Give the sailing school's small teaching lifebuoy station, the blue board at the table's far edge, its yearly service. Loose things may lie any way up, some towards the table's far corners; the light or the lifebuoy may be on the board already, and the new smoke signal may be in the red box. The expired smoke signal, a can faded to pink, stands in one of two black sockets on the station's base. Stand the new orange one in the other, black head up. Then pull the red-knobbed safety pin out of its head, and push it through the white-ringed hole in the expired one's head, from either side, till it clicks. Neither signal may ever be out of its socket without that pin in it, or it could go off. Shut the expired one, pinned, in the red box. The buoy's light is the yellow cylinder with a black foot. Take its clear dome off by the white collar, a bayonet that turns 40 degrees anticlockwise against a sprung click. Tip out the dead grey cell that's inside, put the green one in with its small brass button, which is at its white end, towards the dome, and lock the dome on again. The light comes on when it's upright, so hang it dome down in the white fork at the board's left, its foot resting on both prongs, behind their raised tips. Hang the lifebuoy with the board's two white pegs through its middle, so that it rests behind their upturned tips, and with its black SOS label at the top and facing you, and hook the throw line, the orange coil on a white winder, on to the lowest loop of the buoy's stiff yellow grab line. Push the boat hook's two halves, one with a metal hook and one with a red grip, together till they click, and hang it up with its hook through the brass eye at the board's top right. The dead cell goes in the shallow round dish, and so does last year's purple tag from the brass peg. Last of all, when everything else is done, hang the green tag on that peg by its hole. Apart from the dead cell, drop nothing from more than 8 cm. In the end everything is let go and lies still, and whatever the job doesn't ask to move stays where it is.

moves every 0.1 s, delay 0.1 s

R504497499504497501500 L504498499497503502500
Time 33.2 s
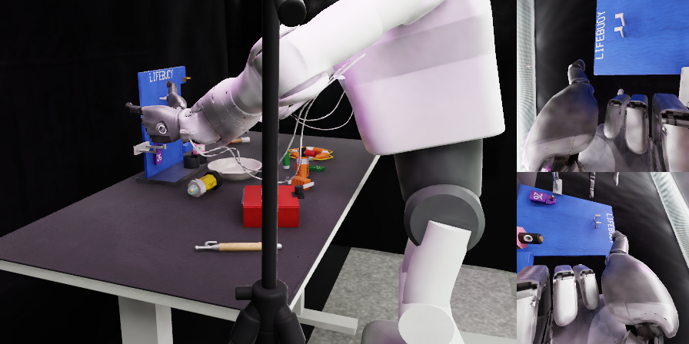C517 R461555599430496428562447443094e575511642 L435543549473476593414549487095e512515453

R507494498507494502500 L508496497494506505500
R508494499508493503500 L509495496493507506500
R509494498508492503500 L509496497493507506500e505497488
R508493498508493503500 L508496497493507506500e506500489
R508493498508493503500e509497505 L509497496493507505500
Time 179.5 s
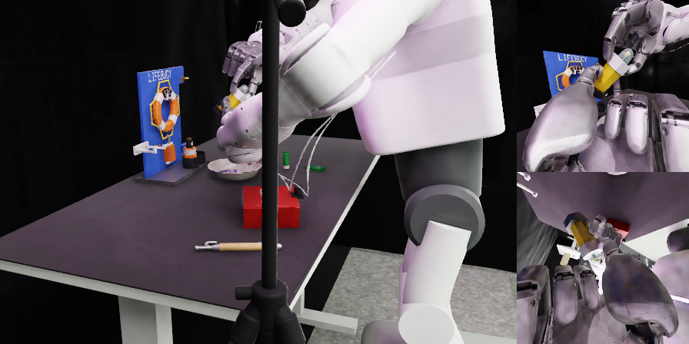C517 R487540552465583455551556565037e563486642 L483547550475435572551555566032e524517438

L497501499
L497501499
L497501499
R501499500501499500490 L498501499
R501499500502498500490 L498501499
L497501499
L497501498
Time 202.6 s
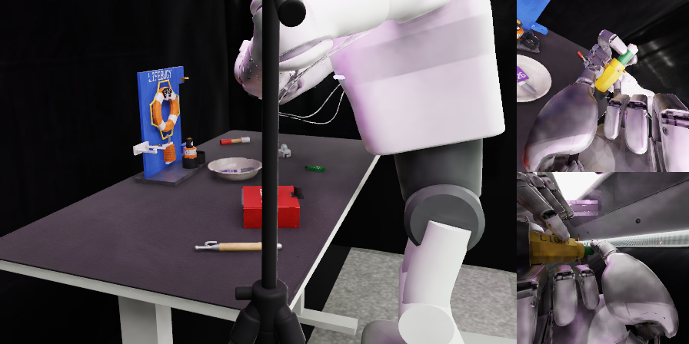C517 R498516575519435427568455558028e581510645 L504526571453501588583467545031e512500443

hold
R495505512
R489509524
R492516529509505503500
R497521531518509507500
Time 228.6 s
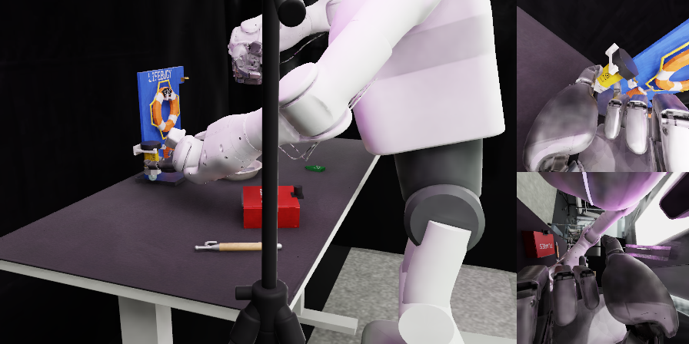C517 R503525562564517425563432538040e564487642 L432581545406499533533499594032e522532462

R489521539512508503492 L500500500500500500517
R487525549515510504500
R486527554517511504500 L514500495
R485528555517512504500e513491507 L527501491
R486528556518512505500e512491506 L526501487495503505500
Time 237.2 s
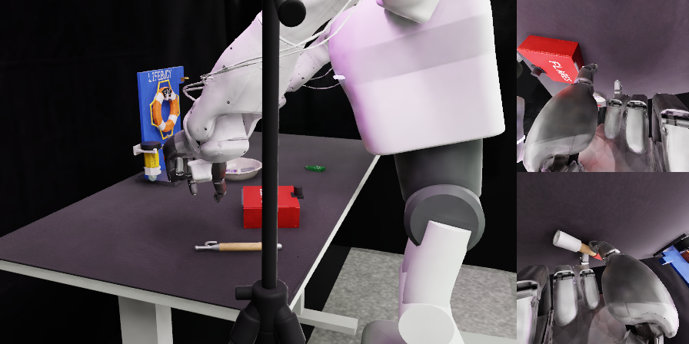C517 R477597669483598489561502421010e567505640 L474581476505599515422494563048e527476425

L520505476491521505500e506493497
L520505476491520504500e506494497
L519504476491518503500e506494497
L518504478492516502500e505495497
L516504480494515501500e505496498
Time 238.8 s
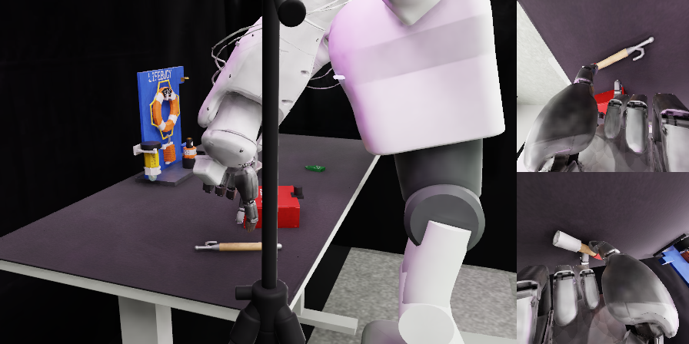C517 R477597669483598489561502421009e567505640 L492586454498599488467511594048e531472422

L500511498508501498480
L501516497509501497494e486515507
L501519497509501497500e474513516
L502518498505501498500
L502516500
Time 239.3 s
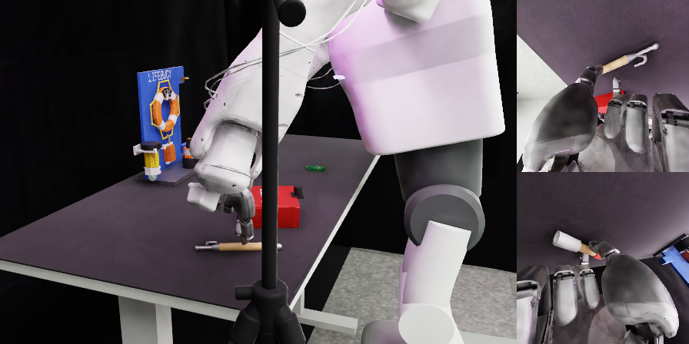C517 R477597669483598489561502421009e567505640 L491593453501600502470499595030e526479424

L501508501
L501502500
hold
hold
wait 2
L500501501500500500488
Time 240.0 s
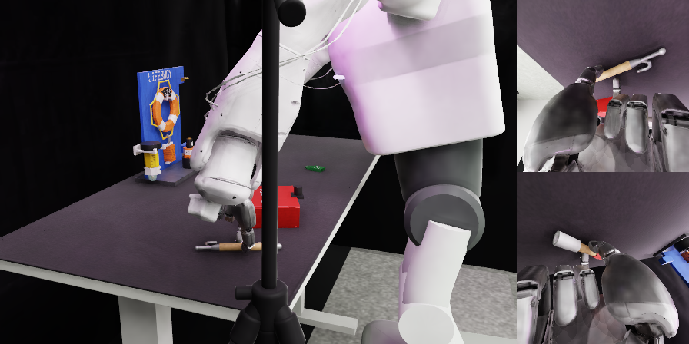C517 R477597669483598489561502421009e567505640 L491596453501600502470498595030e524481426

L500501501500500500488
L500501500
L500502500
L500502500
L500502500
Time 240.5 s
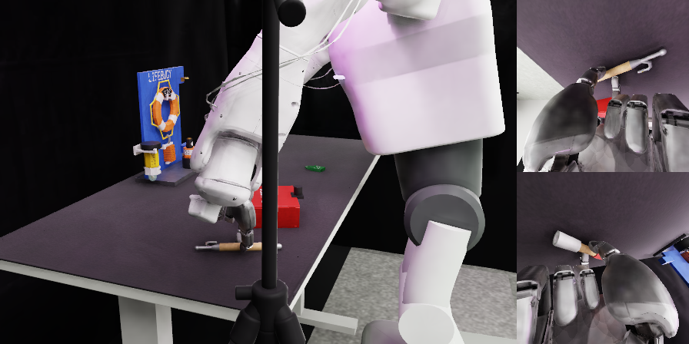C517 R477597669483598489561502421009e567505640 L491596453501600502470498595019e524481427

L500502500499499499500
L500502501e503504497
L500502501e504504496
L501503499
L501502499
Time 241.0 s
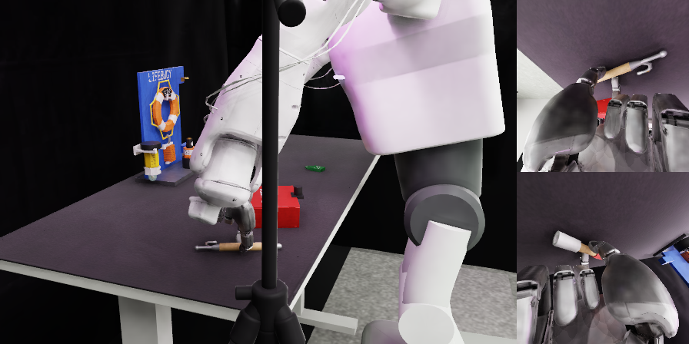C517 R477597669483598489561502421009e567505640 L491597453502600502469499595019e524482426

L500500500
hold
L501499500
hold
hold
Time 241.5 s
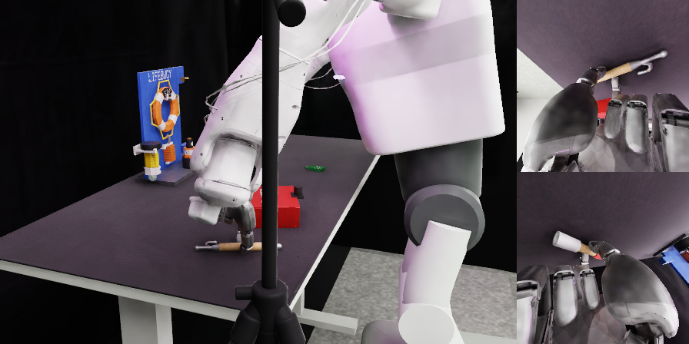C517 R477597669483598489561502421009e567505640 L491597453502600501469499595019e524482426

hold
hold
L500501500500500500482
L500501500500500500482
L500501500500500500491
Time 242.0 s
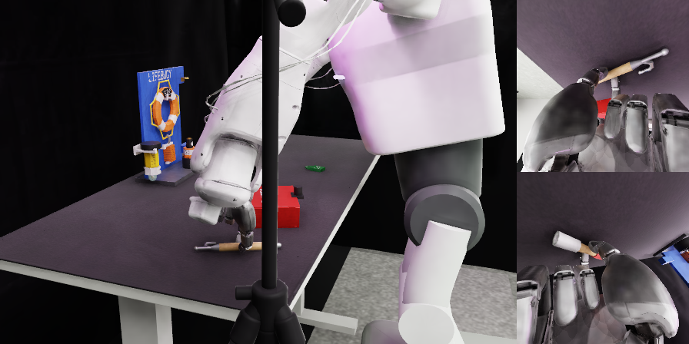C517 R477597669483598489561502421009e568505640 L491597453502600501469499595012e525482426

L500500500500500500491
L500500500500500500491
hold
R500488499499501500493 L499489501501499500491
R500476498 L498477502501497499491
R493474482490506502493 L492480513505486497491
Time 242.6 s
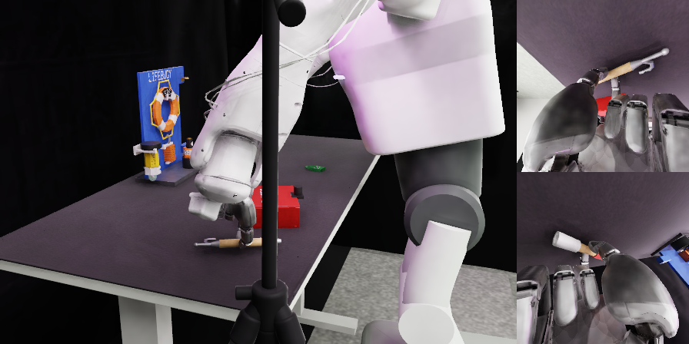C517 R478593668483598488560501420009e569503642 L491592453503600502467499595012e527481424

R489479462481510503493 L486486524510476494491
R486482451481508503493 L484486535513475492491
R484484447482507503493 L484483544515475491491
R484484445483506503493 L485483549515476490491
R485484445484506502493 L486483551515478489491
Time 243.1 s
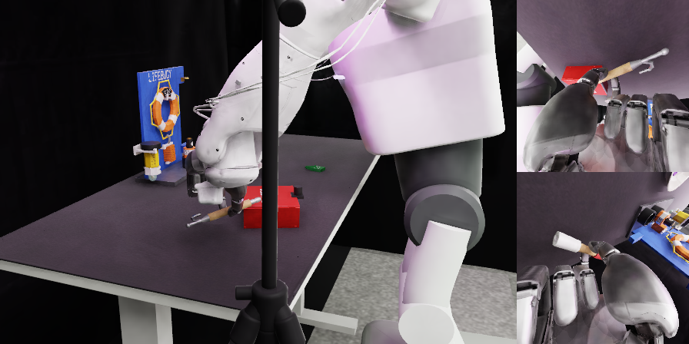C517 R471584641475587458548474417009e571499644 L482583474511595530427487567012e528481423

R486483445485506501493 L490485554515479487491
R487483445485507501493 L493487556515479485491
R488483444485507502493 L498491555514479482491
R488483444485507502493e487497493 L502494553513480481491
R489482444484507501493e485495492 L506496549512481480491
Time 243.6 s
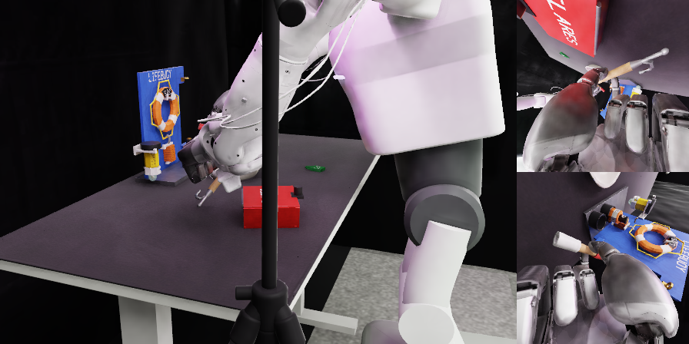C517 R464575610466571438538450422009e567501641 L479577504519577561404500529011e521483429

R488480444485507502494 L508498546511481478491
R489481444485507502494 L510499543509481477491
R491482443484506502494 L511499542509482477491
R492482446485506502494e484502487 L510499538508483477491
R493481447486506502494e482499486 L511498536507484476491
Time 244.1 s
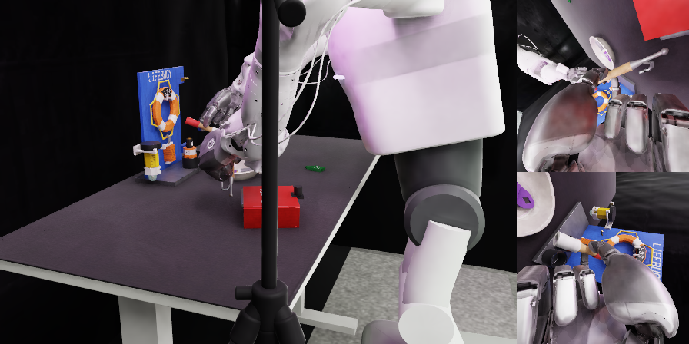C517 R460566579456549425531429436009e560503636 L483576527522555581409541497011e515488436

R493482456489505502494 L511496534506484476491
R495486463491505501494 L511495534506484475491
R496490473493504500494 L511494532505484474491
R497492479494502500494 L512494530504485474491
R498495490497502500494e494494496 L509495526503485474491
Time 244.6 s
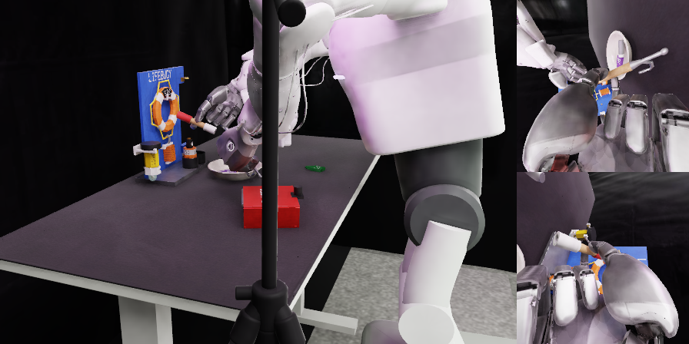C517 R457559560450535421527420447009e555504630 L490574545517535592443580480011e511494442

R499498499e495490499 L508496521503485474491
R498498502 L506498514502487478491
R499498500 L503501509500490482491
R499498500 L494498506500494490491
R499499501 L487495504500498497491
